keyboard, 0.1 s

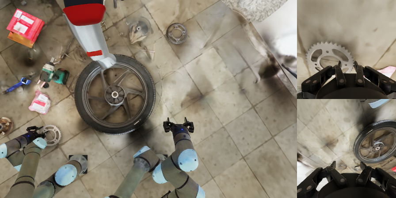R 172 954 -75, 1 88 47, -100 0 1, 88. L -750 1352 -187, 29 91 29, -72 0 69, 48. Camera 1374, 2 100 3, 100 -2 0

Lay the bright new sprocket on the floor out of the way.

L> f1 z16
